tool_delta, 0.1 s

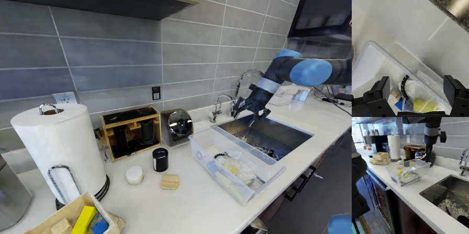R 319 281 538, -33 94 3, 88 32 -35, 61. Camera 636, 1 45 89, 100 -2 0

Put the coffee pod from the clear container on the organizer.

R465455482498498533490
